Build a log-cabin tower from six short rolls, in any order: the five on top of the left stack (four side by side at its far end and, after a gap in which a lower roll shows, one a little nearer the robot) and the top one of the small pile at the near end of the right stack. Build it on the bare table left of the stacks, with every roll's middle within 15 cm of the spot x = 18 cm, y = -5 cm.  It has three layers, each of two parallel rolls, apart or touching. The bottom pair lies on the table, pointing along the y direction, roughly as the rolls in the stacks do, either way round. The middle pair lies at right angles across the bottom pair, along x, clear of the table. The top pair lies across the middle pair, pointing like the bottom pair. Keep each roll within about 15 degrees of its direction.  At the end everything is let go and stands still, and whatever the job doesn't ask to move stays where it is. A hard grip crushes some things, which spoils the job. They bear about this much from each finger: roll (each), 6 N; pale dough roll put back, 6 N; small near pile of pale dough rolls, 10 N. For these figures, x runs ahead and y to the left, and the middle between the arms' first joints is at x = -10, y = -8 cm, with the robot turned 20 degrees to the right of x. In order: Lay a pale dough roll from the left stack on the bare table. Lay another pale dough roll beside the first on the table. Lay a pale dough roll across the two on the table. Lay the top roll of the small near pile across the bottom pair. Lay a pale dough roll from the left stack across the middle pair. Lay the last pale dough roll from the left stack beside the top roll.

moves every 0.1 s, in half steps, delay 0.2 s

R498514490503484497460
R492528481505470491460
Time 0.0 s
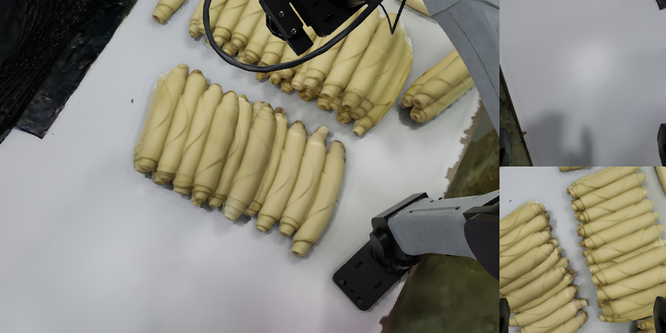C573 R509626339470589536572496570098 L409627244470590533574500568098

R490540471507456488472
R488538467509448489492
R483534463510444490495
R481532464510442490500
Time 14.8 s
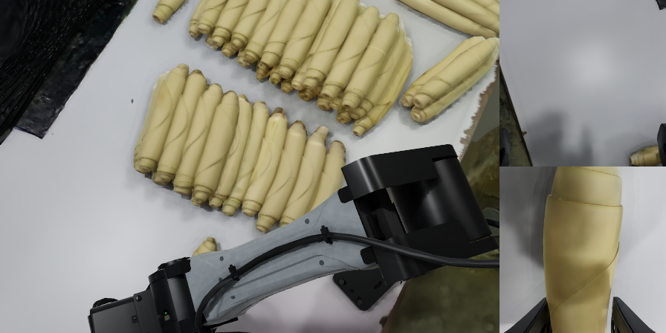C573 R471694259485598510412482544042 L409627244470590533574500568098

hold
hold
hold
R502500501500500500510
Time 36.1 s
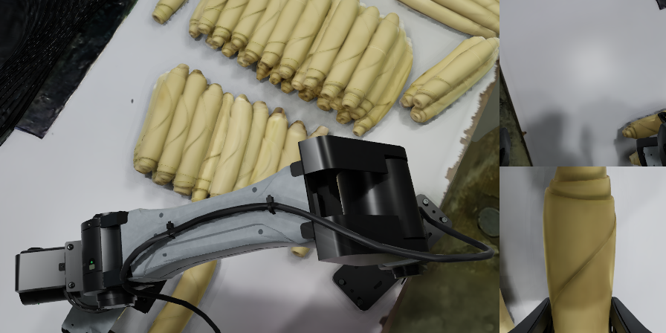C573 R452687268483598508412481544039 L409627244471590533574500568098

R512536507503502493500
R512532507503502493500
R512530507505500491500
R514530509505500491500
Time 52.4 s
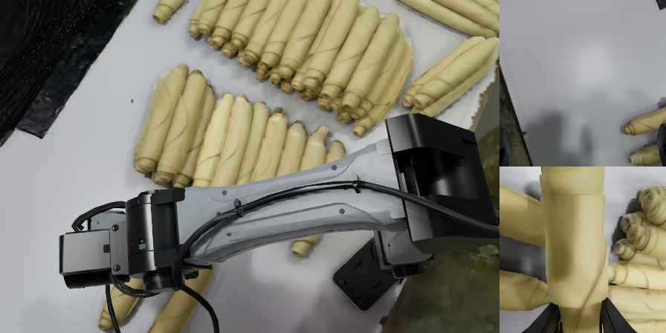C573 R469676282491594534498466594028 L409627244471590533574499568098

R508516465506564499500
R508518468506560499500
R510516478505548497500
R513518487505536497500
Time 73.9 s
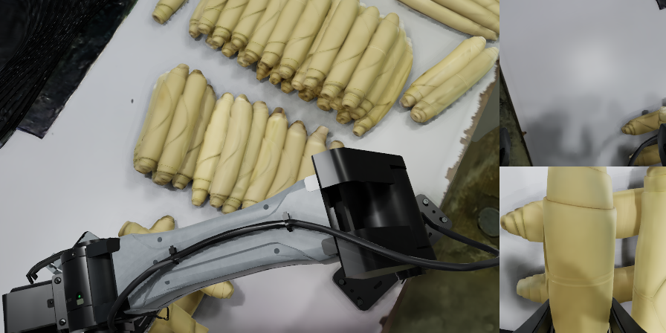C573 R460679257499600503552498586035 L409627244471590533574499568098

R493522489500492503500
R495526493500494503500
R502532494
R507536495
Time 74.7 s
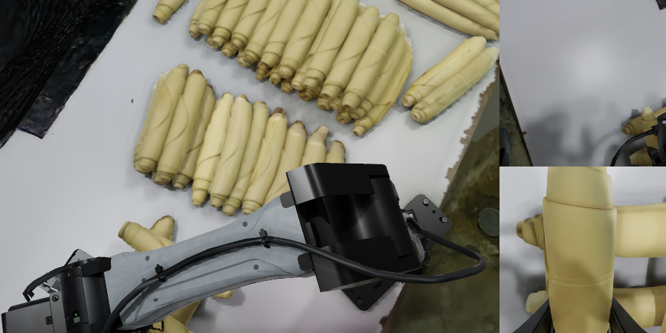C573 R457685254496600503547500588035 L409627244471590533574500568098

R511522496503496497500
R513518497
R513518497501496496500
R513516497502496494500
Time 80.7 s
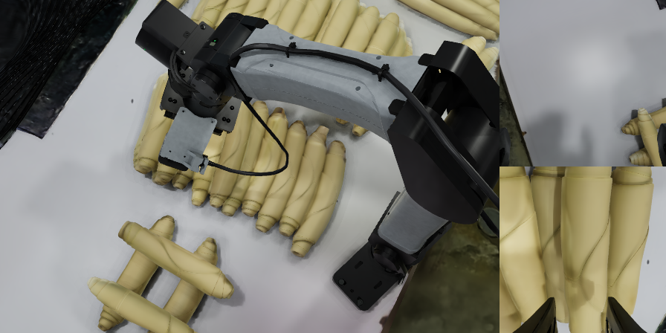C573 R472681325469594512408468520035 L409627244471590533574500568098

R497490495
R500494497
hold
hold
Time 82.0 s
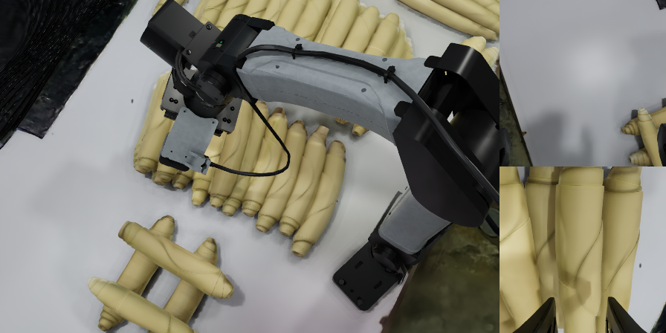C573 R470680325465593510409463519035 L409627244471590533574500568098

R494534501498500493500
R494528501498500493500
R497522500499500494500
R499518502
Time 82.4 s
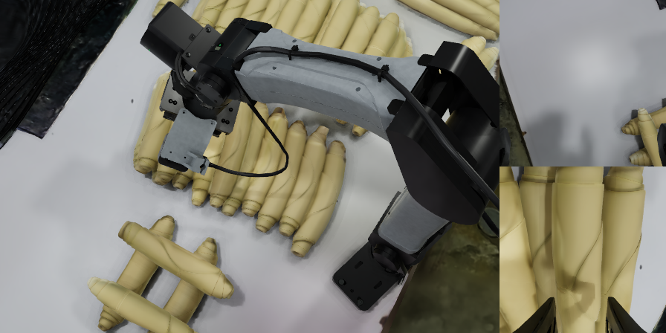C573 R470682325464593510409463519035 L409627244471590533574500568098

R499516502
R500518500
R502516501
R502512501
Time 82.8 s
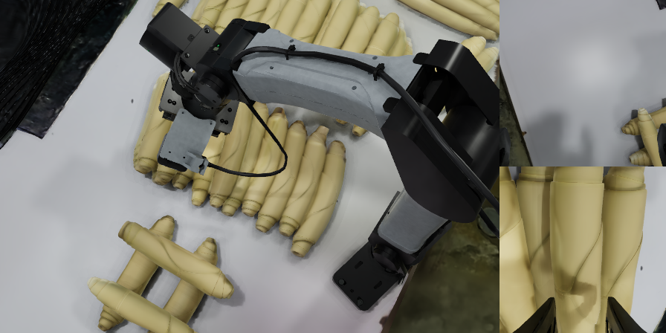C573 R469683325464593510409463519035 L409627244471590533574500568098

R502506501
hold
hold
hold
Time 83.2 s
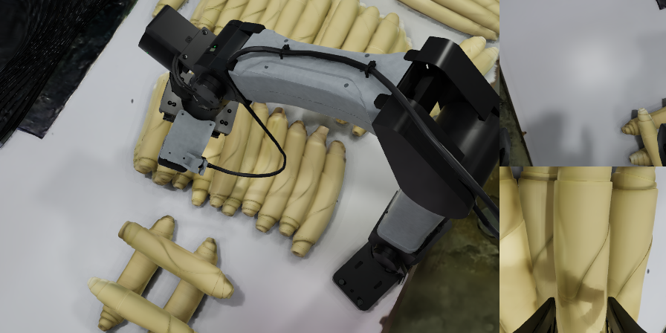C573 R470685326466594510408465519035 L409627244471590533574500568098

R497506497
R494512498
R493516499
R492518501
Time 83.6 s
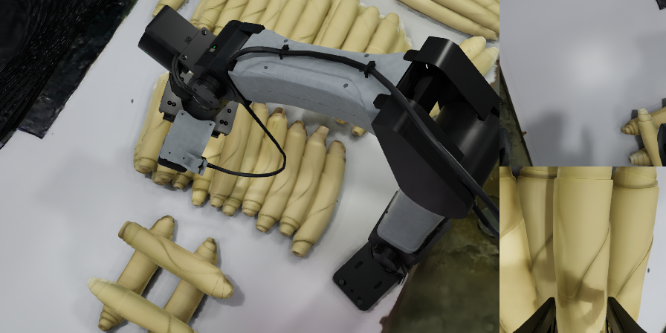C573 R470685326466594511408465519035 L409627244471590533574500568098

R494510501
R494504501
hold
hold
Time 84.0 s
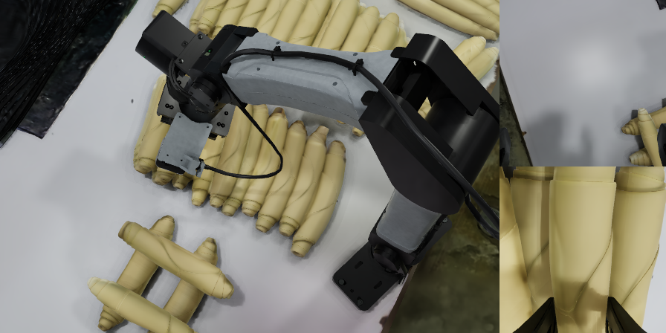C573 R469687326467594510408465519035 L409627244471590533574500568098

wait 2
R501500498497502500492
R501500498497502500492
R501500498498500499495
hold
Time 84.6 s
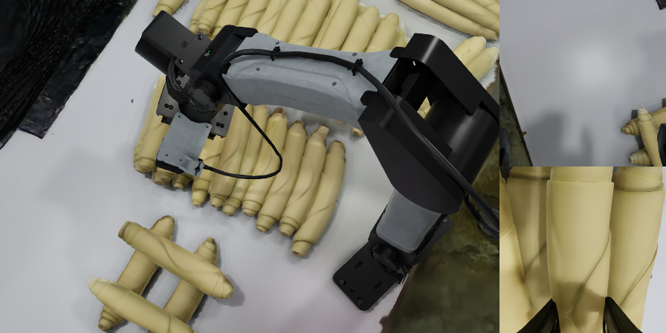C573 R468687326466593511408465519030 L409627244471590533574500568098

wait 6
R501476498
R501450498500502500500
R501426493500504500500
R496406489503506505500
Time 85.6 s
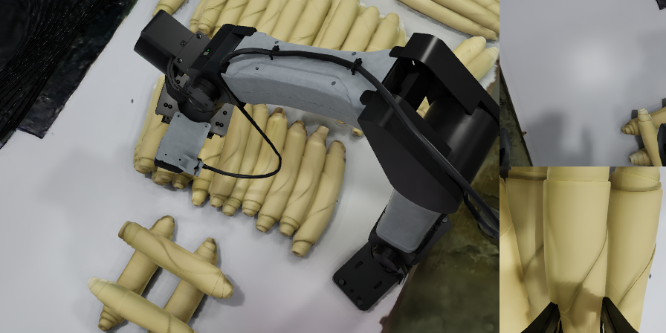C573 R469687326467594510408466520028 L409627244471590533574500568098

R492418491507504508500
R493436497508504509500
R496456502508504509500
R495466506508502509500
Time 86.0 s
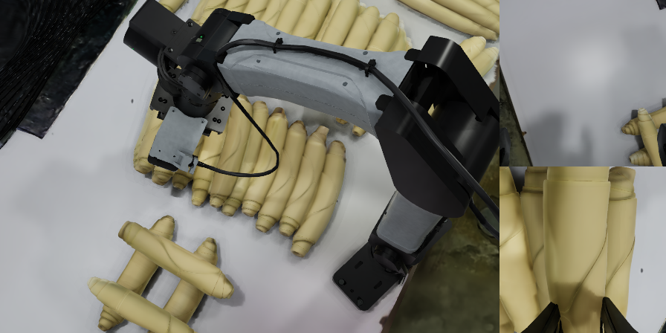C573 R469679324470595508408469522028 L409627244471590533574500568098

R490466510510500510500
R488464511510500513500
R487468510508500512500
R489474507507500511500
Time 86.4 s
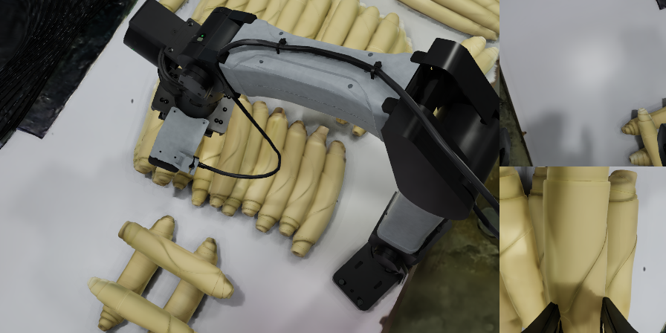C573 R470678323471595508408470523028 L409627244471590533574500568098

R491486505505500507500
R493496505
R493500505
R495500503
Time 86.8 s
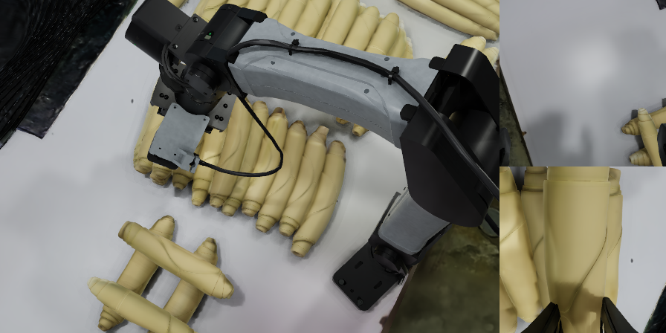C573 R469675324468594511409466523028 L409627244471590533574500568098

hold
hold
hold
hold
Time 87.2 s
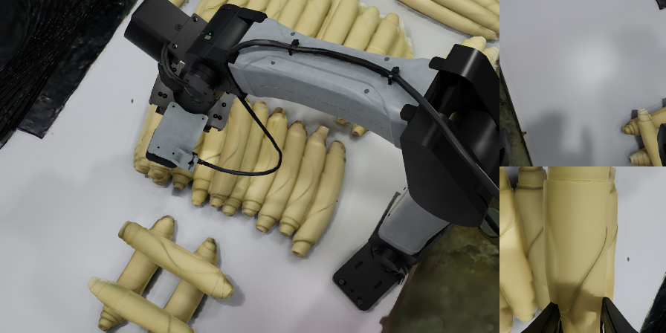C573 R468675324467594512409465522028 L409627244471590533574500568098

R501490473498502499500
R503480448500504497500
R505478424500508497500
R514480413500512497500
R522496415498516496500
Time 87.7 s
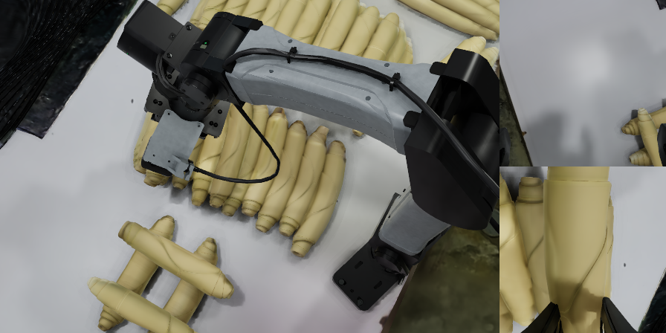C573 R467673320466593512409464521028 L409627244471590533574500568098

R530512416496518492500
R533518418498520490500
R529516420498520490500
R527512422499520492500
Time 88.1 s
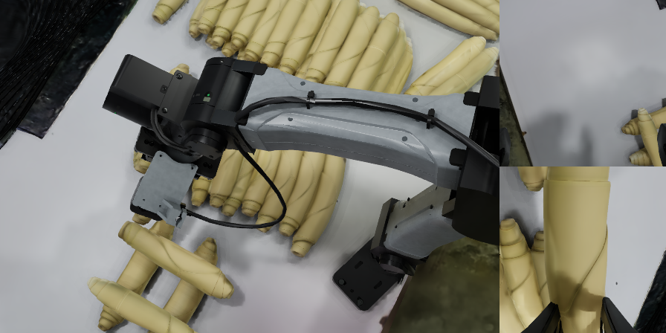C573 R466669305464592514410462523028 L409627244471590533574500568098

R528512425499522492500
R528514427501522493500
R530514429502522491500
R528514430502522491500
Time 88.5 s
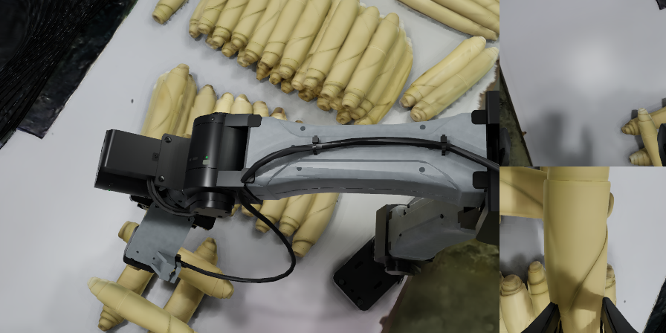C573 R466668289465593514411462526028 L409627244471590533574500568098

R527512432503522493500
R521510432503522493500
R517508434504522495500
R510510462504520495500
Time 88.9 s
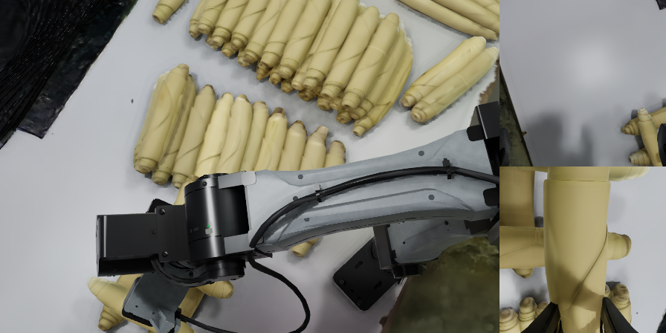C573 R469669274467593515412464530028 L409627244471590533574500568098

R510518469505520494500
R510524475506518492500
R508526468506514492500
R508522478505512494500
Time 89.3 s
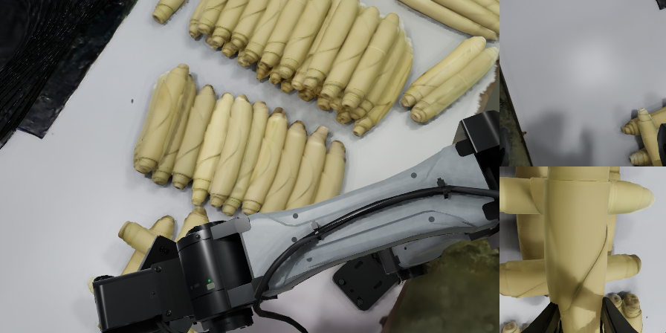C573 R470669265468593517414464536028 L409627244471590533574500568098

R505524494507512495500
R505528504505510497500
R505532504507508495500
R505536504507506495500
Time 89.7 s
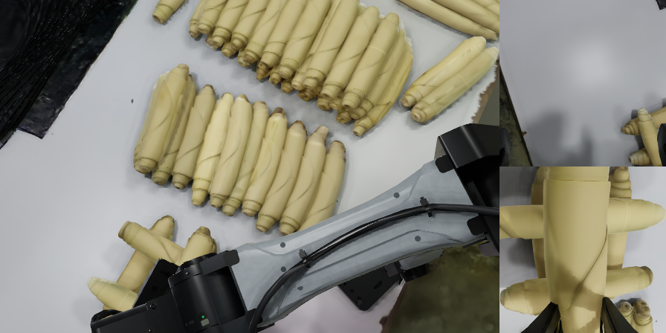C573 R470671259469593518415465539028 L409627244471590533574500568098

R507542503508504493500
R509546505508504493500
R509544505508504493500
R508540506508504493500
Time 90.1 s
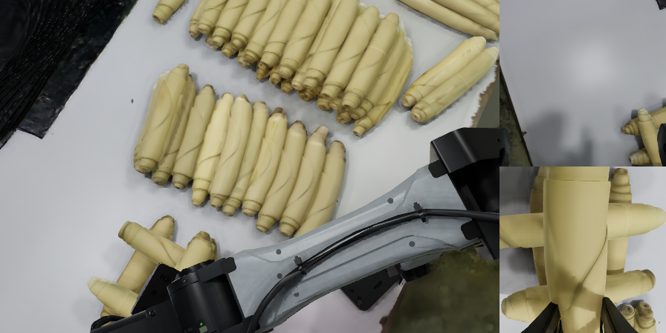C573 R470672258469593518416464540028 L409627244471590533574500568098

R508534509507502495500
R508530512508502493500
R510526513508502493500
R508524512508502493500
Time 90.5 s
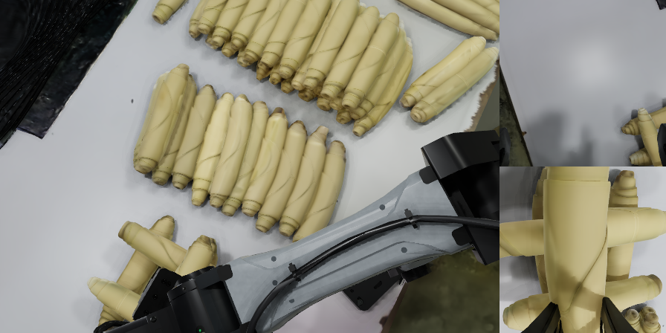C573 R470675257469593518416464541028 L409627244471590533574500568098

R508524512506502492500
R510524510506502492500
R510522510505502494500
R508516509504502495500
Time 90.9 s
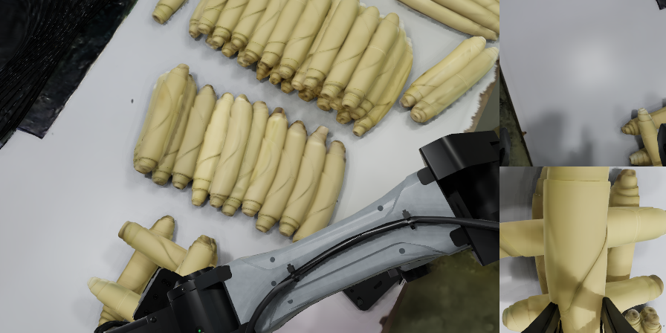C573 R470676258469593519416464541028 L409627244471590533574500568098

R503506505
hold
hold
R500500503500500500532
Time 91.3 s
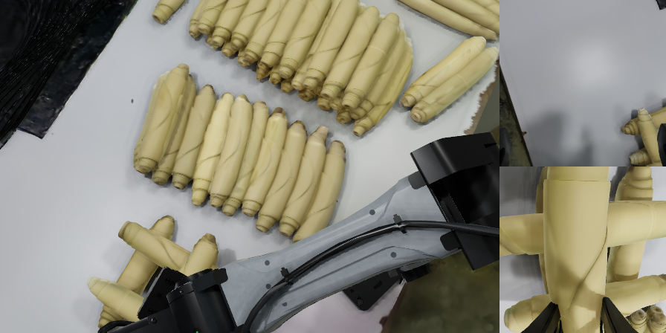C573 R471678258471594521415465541028 L409627244471590533574500568098

R500500503500500500532
R502500501500500500517
hold
hold
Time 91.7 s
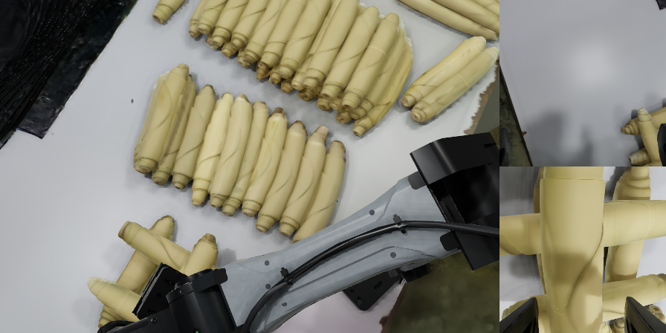C573 R471678259471593521416465541059 L409627244471590533574500568098

hold
R509478495
R516454490
R505440509498498499500
R491428526497494500500
R477444551496492499500
R470464566495490496500
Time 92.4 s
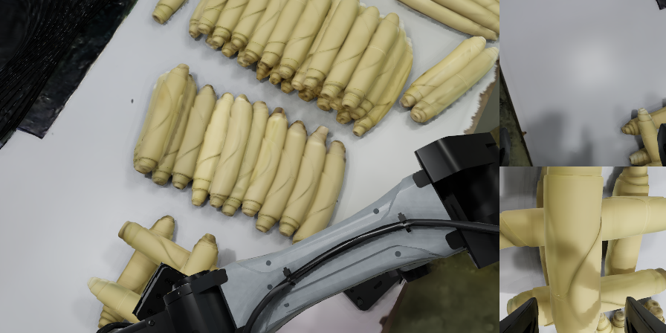C573 R471674259472594522415465541059 L409627244471590533574500568098

R465482565495486493500
R459490560492482494500
R455498556492480494500
R453504555492480494500
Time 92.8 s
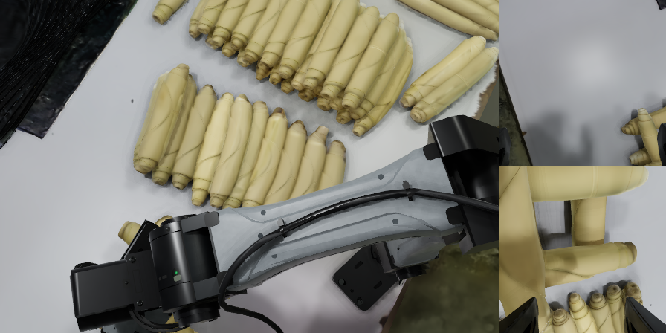C573 R466670272473594522416466542059 L409627244471590533574500568098

R450502555491478495500
R446498554491478498500
R446496557491478498500
R451498558491480498500
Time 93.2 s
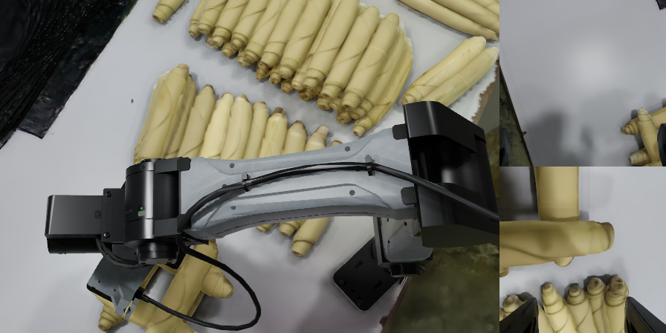C573 R460672284477595520413471539059 L409627244471590533574500568098

R456500560491480498500
R464500563491480498500
R473500565491480498500
R479500568490480497500
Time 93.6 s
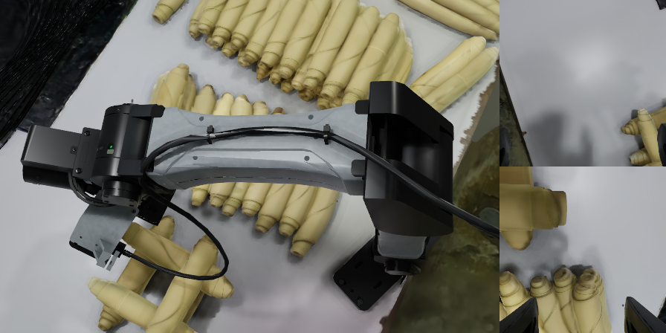C573 R453672297478596517411473536059 L409627244471590533574500568098

R491498568491480495500
R504500565491480495500
R523500560489480494500
R534500556489480494500
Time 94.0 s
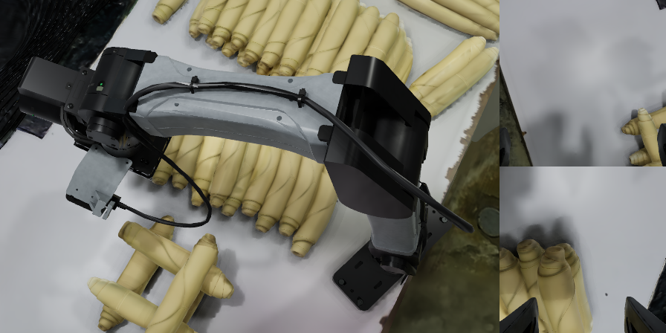C573 R451673311478596515409474533059 L409627244471590533574500568098

R525498533491482495500
R521502525491482495500
R519506521490484497500
R519510521490486497500
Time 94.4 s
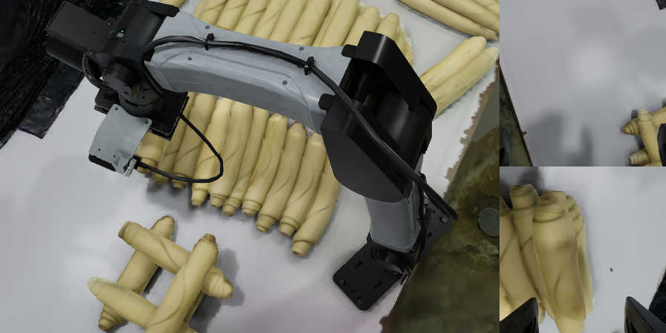C573 R456673323481597514407478530059 L409627244471590533574500568098

R516508518491488498500
R511516506491490498500
R505524497491488498500
R505530494490490497500
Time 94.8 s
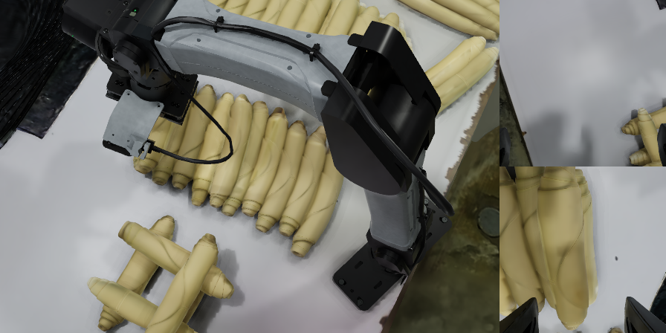C573 R459674328481597512406479527059 L409627244471590533574500568098

R503532493490490497500
R504528495491492498500
R503526497493494499500
R503524497493494499500
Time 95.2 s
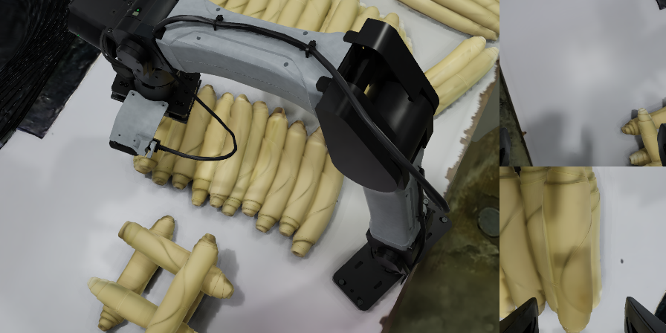C573 R460677329482598511405480524059 L409627244471590533574500568098

R501522496492494501500
R502518494490494500500
R501514493491496498500
R499512489493496499500
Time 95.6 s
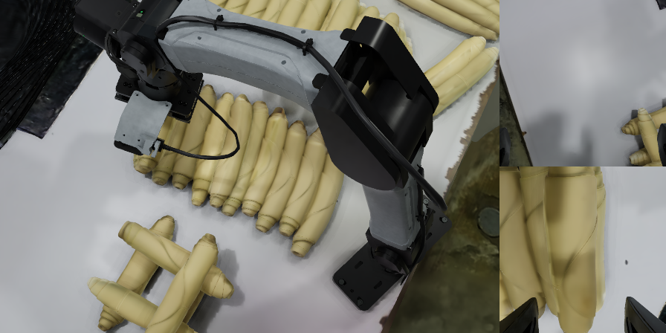C573 R461679330482598511405480524059 L409627244471590533574500568098

R499510489493496499500
R499508489493496499500
R499508489493496499500
R499508489493496499500
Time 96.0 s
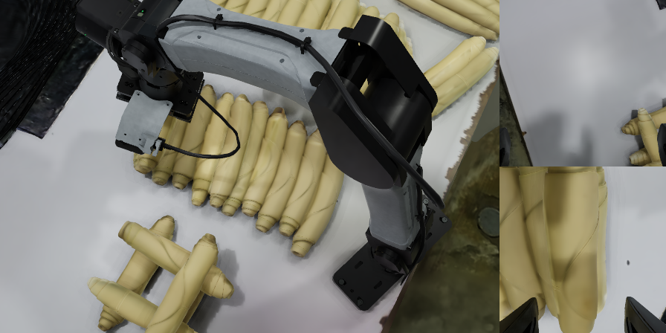C573 R461680330482598510405480524059 L409627244471590533574500568098

R500506490493496499500
R502502494
R504500495
R504500498
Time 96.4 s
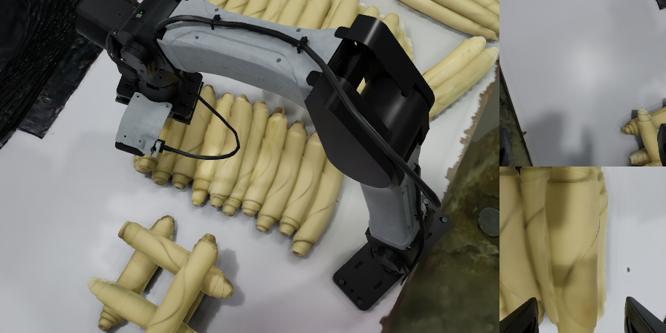C573 R460681329482598507404481522059 L409627244471590533574500568098

hold
hold
hold
hold
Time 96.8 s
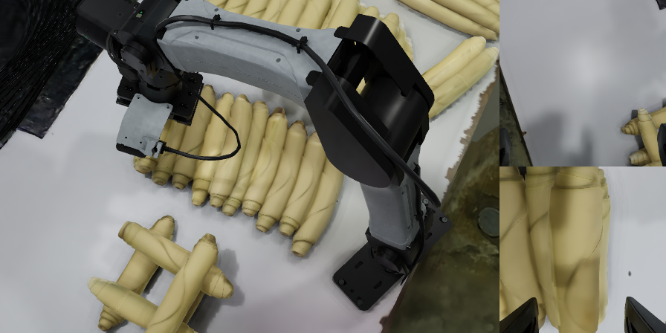C573 R460681328482598506404481522059 L409627244471590533574500568098

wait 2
R497512503
R496524502
R495532503
R495532503
R491526505
R489522507
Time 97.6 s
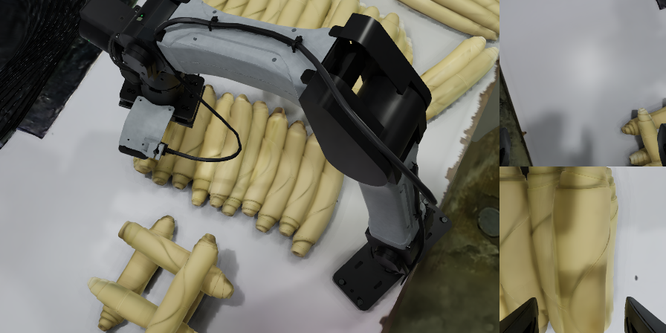C573 R461684328484599505404483522059 L409627244471590533574500568098

R488520506
R491522505
R492522504
R492516504
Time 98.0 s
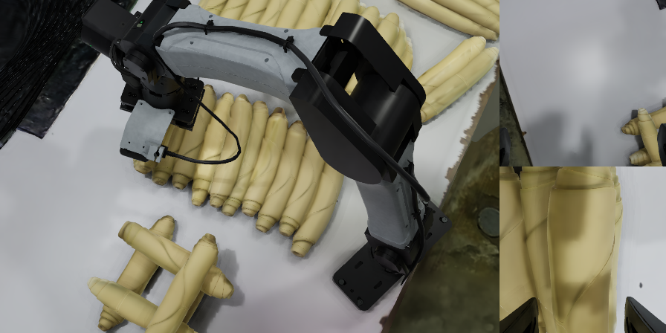C573 R460687328484598505404483522059 L409627244471590533574500568098

R492510504
R492506504
R493504502
R496504502
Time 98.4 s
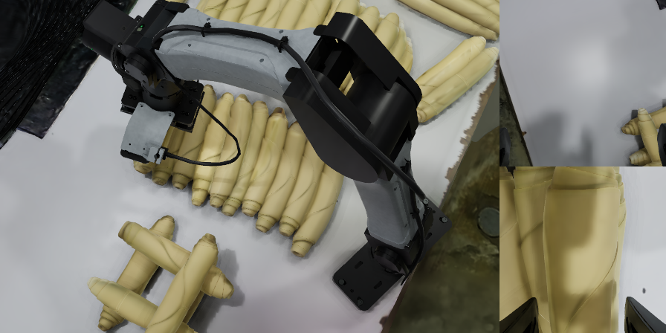C573 R460689329483598505404483522059 L409627244471590533574500568098

R497504500
hold
hold
hold
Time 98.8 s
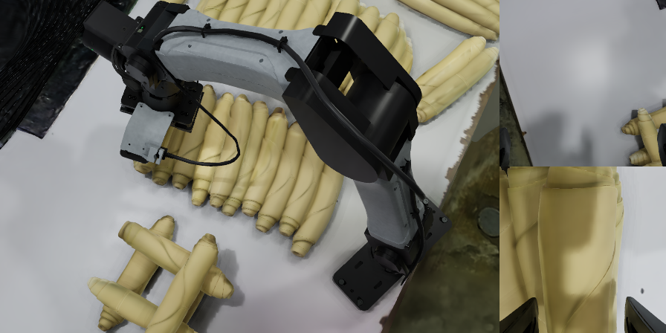C573 R460689329483598506404482522059 L409627244471590533574500568098

R500500500503502500475
R500500500501502498475
R502500501501502498486
hold
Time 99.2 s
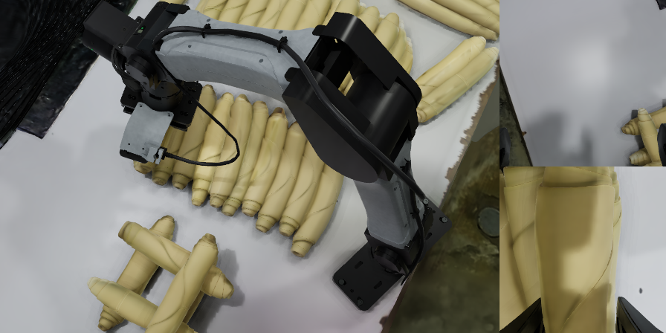C573 R459690329482598506404481522042 L409627244471590533574500568098

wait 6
R502474501
R502448501
R498422493500504500500
R494406485502504504500
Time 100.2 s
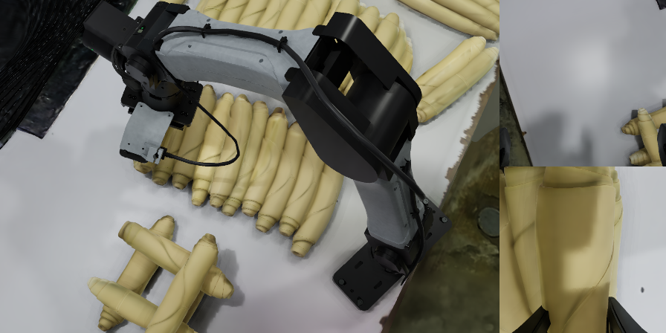C573 R460689329483598506404482524036 L409627244471590533574500568098

R495426483
R500446482
R500458484501496506500
R496460492502496507500
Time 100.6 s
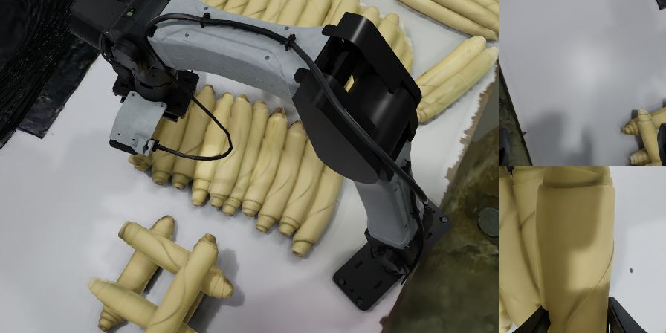C573 R460682329486599507405484527036 L409627244471590533574500568098

R491460495504496511500
R488460496504496511500
R487462497504496511500
R490472497504496508500
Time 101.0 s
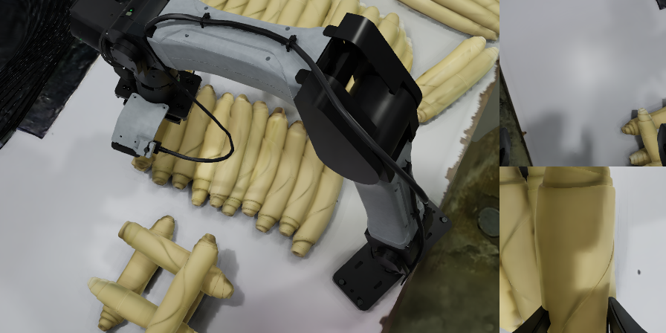C573 R461681328487599506405486528036 L409627244471590533574500568098

R493488497501496506500
R498502496
R500508497
R500508497
